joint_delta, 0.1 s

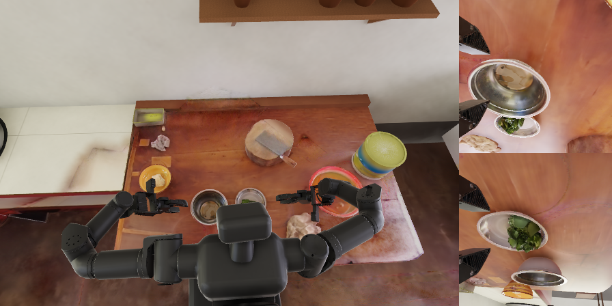R joints 104 -113 -58 -80 62 -35 -39, 337 -248 114, 11 82 -57, 2 57 82, 50. L joints -13 83 -40 -106 130 48 7, 303 255 155, 14 -64 -75, 17 -73 66, 63. Camera -106 47 1472, 47 -3 -88, -4 -100 1

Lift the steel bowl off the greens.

done
